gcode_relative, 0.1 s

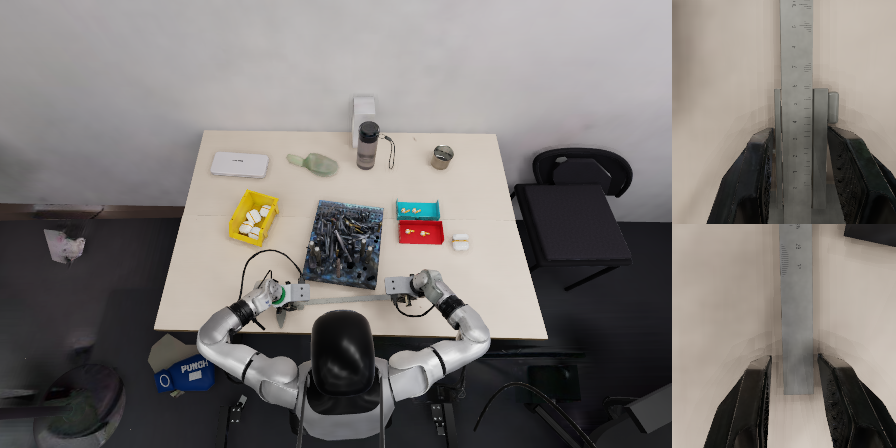R 243 -188 15, 0 40 -92, 100 -2 0, 25. L 241 133 12, 0 -36 -93, -100 1 0, 29. Camera -29 12 1076, 45 -2 -89, -6 -100 -1

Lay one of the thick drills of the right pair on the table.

T1 G91 G1 X0.4 Y-1.5 Z7.3 A-0.2 B-0.2 C-0.3 S24.9
T2 G91 G1 X0.0 Y0.0 Z0.0 A0.0 B0.0 C0.0 S0.0
